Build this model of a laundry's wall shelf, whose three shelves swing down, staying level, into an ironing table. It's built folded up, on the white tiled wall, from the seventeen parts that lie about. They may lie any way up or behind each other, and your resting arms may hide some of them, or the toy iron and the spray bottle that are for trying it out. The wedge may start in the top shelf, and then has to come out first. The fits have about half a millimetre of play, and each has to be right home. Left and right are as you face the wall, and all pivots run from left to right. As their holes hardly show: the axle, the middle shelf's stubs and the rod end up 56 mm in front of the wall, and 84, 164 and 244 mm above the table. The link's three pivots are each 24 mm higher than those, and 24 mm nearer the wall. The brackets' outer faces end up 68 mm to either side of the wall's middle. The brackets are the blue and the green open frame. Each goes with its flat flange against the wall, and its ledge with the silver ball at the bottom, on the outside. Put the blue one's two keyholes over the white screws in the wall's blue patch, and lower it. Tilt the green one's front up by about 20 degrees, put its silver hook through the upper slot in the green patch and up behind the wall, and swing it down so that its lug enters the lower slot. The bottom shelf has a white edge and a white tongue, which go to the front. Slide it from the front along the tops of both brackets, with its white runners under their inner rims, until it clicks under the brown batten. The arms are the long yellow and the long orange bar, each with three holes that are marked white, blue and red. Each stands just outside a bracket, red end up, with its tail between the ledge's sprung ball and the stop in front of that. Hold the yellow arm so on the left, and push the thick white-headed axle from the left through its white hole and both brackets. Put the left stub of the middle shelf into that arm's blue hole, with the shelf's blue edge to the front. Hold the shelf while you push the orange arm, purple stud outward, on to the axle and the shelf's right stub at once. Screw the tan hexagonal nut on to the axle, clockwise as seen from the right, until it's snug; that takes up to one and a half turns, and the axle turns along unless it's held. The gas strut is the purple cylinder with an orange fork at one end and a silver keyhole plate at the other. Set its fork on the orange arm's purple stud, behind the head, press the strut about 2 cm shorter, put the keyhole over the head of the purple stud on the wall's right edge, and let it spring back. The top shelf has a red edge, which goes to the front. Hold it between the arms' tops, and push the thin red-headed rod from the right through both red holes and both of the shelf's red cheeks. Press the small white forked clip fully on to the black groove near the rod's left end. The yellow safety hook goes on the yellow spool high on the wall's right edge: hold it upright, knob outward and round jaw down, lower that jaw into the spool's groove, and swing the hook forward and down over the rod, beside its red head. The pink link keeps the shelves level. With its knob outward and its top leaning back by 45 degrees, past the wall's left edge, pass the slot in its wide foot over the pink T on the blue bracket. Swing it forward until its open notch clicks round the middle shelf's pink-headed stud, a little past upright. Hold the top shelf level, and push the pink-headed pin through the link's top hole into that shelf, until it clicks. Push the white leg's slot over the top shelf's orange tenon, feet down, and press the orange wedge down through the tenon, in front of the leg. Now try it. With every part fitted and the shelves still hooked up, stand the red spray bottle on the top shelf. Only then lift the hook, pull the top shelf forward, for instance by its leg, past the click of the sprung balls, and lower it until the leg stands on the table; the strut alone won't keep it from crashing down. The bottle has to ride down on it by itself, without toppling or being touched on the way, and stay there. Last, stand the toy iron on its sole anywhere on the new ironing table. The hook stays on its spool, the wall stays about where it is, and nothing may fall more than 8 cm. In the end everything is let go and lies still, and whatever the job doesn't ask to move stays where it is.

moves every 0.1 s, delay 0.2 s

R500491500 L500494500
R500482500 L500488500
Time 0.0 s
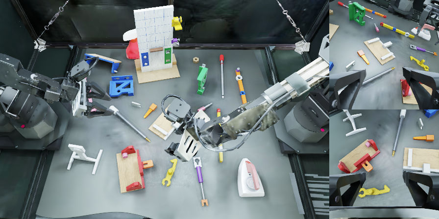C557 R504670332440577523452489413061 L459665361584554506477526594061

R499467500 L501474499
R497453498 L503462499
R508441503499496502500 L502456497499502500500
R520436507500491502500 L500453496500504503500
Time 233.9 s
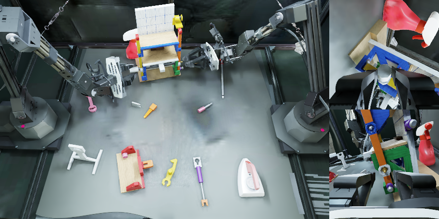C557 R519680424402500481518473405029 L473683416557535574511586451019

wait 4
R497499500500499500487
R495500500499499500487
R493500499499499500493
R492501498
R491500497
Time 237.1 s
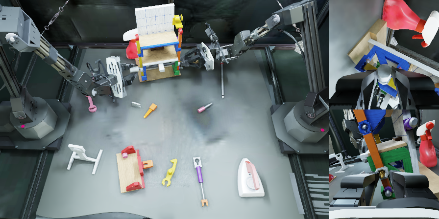C557 R515680424402500481518473406017 L474682416557535574511586451019

R500500500
R500500500
R500500500
R502499500
R503500500
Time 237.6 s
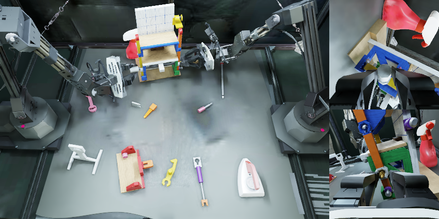C557 R515680424402500481519472406017 L474682416557535574511586451019

R504500501
R504499501
R504499501
R504500501 L502500501
R504500501 L502501501
R504500502 L504501501
R503500501 L505500501
R503500502 L506500501
R502500502 L507499501
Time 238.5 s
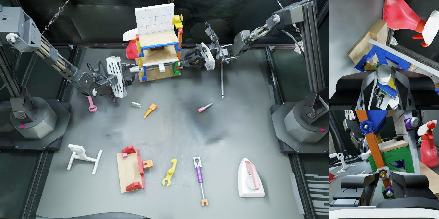C557 R515680423402500480520473406017 L474682416557535574511586451019

R502500502 L505499502
L504499501
R501499502 L503500501
R501499502 L503499501
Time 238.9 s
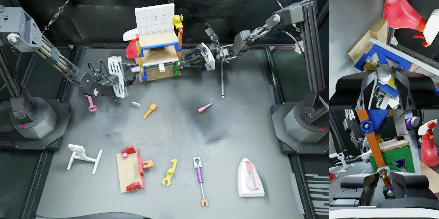C557 R515680423402500480520472406017 L475683416556536574511586450019

R501499502 L503500501
L503500501
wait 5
R503499501 L501499500
R507499502 L500499499
R513499504
R516499504
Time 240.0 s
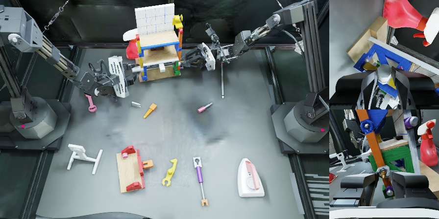C557 R516681423402500480519472406017 L476682417557536574511586450019

R513498503
R510498502
R508498501
R509499501
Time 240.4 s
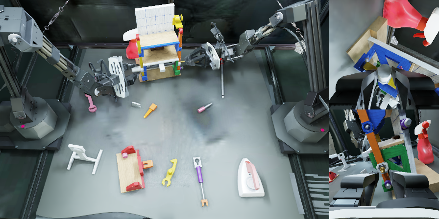C557 R521681425402500481519471406017 L476682417557536574511586450019

R509499501
R509498502
R508498501
R505498501
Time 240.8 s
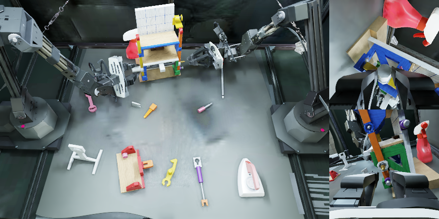C557 R524681425402500480519471406017 L476682417557535574511586450019

R502499500
hold
hold
hold
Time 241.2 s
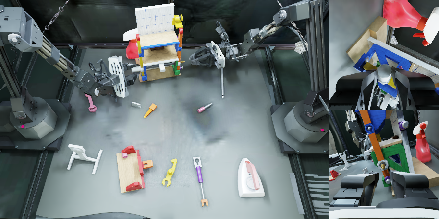C557 R525681426402500481519471406017 L476682417557535574511586451019

R503500505501502492533
R505501511500504484533
R507501516500507476521
R508502518500508471500
R508502518500508468500
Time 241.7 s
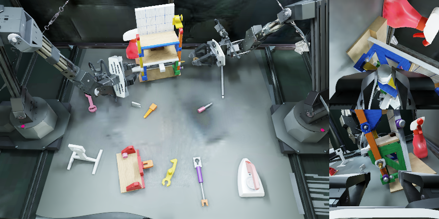C557 R526681428402512483513469406048 L476682417557536574511586451019

R508501517501508467500
R505499516502507469500
R501497514503506471500
R500497513504505474500
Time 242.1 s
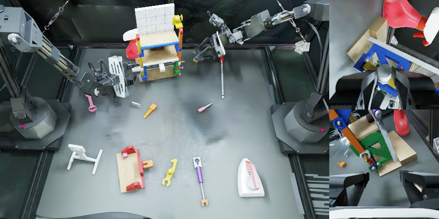C557 R531682434413548491489464407050 L476682417557536574511586451019

R500497512504504475500
R500497512504503475500
R500497512504503475500
R499497513504504473500
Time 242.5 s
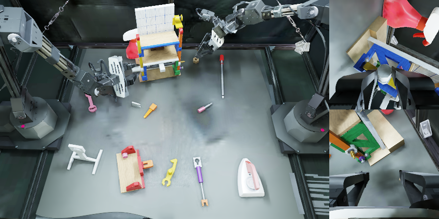C557 R533683437434575496471468410050 L476682417557536574511586451019

R500499513503505471500
R500505512502504469500
R500508511502504468500
R499512509502504471500
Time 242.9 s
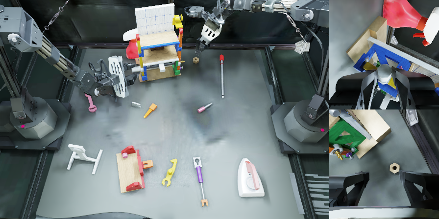C557 R535683440463593499455481413050 L476682417557536574511586451019

R497514507502504474500
R496517506502502484500
R494518504501500493500
R494512504
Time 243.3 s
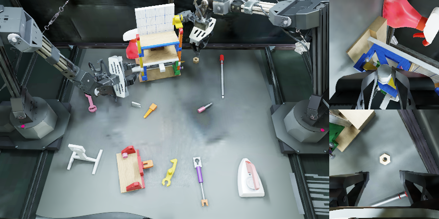C557 R537687442497600499446497416050 L476682417557536574511586451019

R493506503
R493502504
R493502504
R493502504
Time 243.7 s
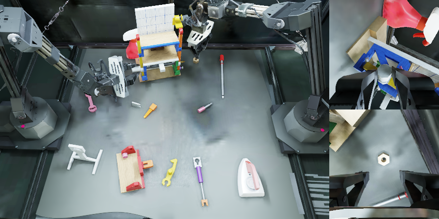C557 R537690442501600498446499416050 L476682417557536574511586451019

R494501502
R496501500
R497500500
R498500500
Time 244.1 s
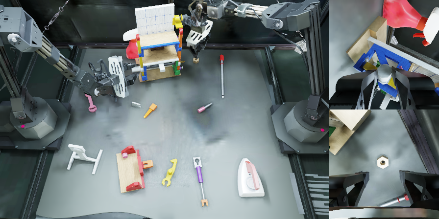C557 R536691444501600499446500416050 L476682417557536574511586451019

hold
hold
hold
R498509499
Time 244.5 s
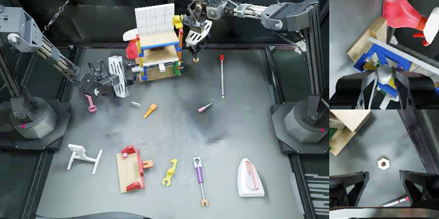C557 R536691444500600500446500416050 L476682417557536574511586451019

R497516499
R497517499500501500500
R499517498
R501516498
R503515497
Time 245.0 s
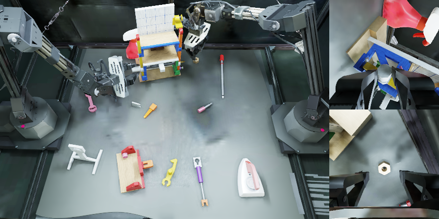C557 R534694444499600500446500416050 L476682417557536574511586451019

R503513497
R503513497
R503512497
R503512497
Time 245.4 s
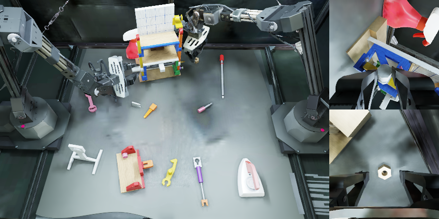C557 R534698444499600501445500416050 L476682417557536574511586451019

R503511497
R503508496
R503505497
R503504497
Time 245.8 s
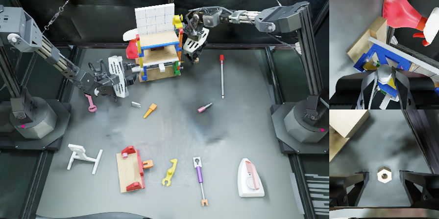C557 R534701444499600501445500416050 L476682417557536574511586451019

R503504497
R503504497
R502502498
R502501498
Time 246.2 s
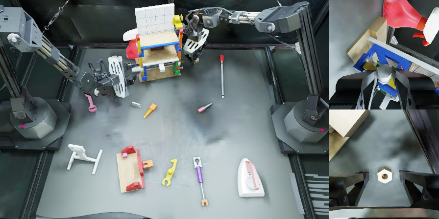C557 R534701444500600500445500416050 L476682417557536574511586451019

R501501499
hold
hold
R500500500500500500460
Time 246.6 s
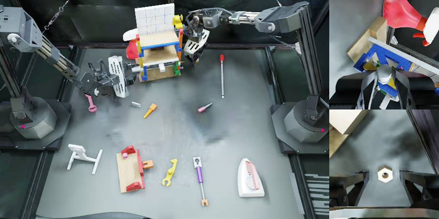C557 R534702443500600500445500416050 L476682417557536574511586451019

R500500500500500500460
R500500500500500500464
R500500500500500500477
R500500500500500500477
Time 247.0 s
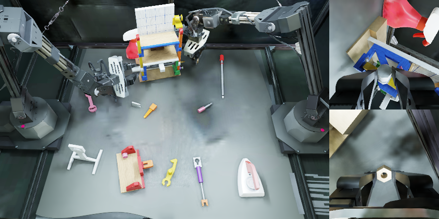C557 R534702443500600500445500416024 L476682417557536574511586451019

R500500500500500500477
R500491500
R500482500
R502473506505498502490
R503465514510496504490
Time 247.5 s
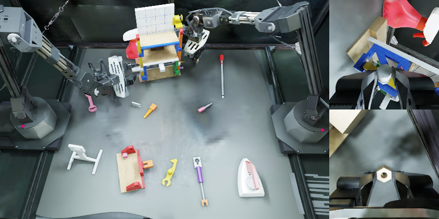C557 R535702443501600499445500416024 L476682417557536574511586451019

R509463526518491506490
R515466534524487507490
R517464540529484508490
R519461542531484509490
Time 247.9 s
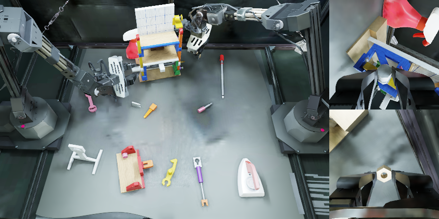C557 R537695447498599511452509413024 L476682417557536574511586451019

R517457539531482508490
R514455536531481507490
R510454530531480506490
R508455526530479506490
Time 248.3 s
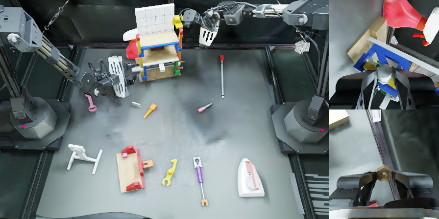C557 R542684458484589542471536412024 L476682417557536574511586451019

R504456520529478505490
R503459516529478504490
R500464509528477503490
R497468504527476503490
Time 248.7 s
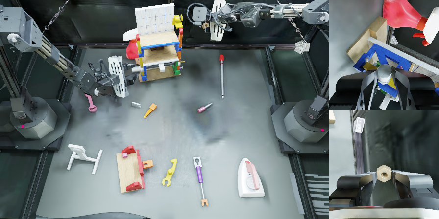C557 R543671466465569563492565424024 L476682417557536574511586451019

R493476496525474503490
R492482491523475503490
R488493484520473503490
R486501479519471503490
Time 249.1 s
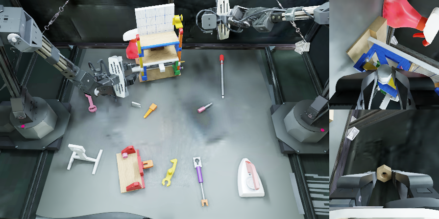C557 R540662465443548566512585449024 L476682417557536574511586451019

R484514471516469503490
R485527467512468503490
R485533461508467506490
R487535458506467508490
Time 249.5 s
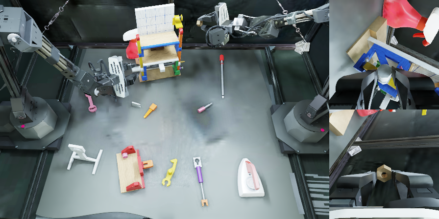C557 R534663456419533549524594477024 L476682417557536574511586451019

R490535454504468511490
R494532453502468513490
R499524458500471515490
R503519462499473517490
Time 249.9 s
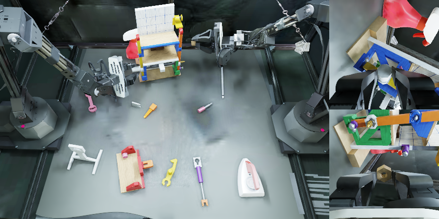C557 R528675439403521514520598495024 L476682417557536574511586451019

R502512472498480514490
R499507479498486511490
R492503489499493507490
R486502494499497503490
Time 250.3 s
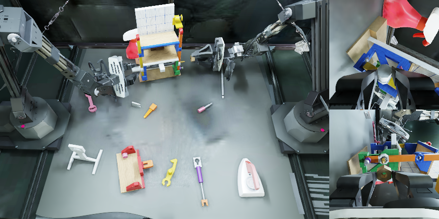C557 R527680426401504484504600499024 L476682417557536574511586451019

R488501496
R494501498
R499501502
R501501502
